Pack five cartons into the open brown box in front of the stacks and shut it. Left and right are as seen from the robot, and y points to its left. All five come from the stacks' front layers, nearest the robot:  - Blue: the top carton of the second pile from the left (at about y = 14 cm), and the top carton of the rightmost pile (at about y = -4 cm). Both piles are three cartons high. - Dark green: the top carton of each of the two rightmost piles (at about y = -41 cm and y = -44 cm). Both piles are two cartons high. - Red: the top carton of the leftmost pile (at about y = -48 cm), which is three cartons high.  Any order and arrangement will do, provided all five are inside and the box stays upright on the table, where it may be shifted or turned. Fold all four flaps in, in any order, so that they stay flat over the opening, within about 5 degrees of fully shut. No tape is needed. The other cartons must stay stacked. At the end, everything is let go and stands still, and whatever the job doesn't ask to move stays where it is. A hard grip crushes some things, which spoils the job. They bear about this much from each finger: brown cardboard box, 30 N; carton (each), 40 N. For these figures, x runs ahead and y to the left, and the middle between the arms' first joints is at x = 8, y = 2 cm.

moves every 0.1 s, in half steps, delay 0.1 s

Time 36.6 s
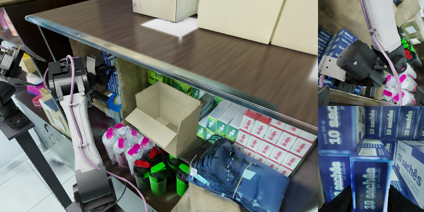C541 R446614455560490580580496440033 L396594407591540496469563429090

R498494501501500502495
R500494500501500502495
R500494500501500502507
R499494498
R499494498
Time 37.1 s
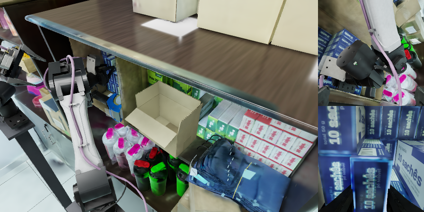C541 R446614455560490580580496440032 L396594407591540496469563429090

R500494500
R499494498
R499494498
R499494498
R499494498
R500494500
R500494500
R500496500
R500496500
R499496498
R505496494
R512498486
R518500481
R523502475
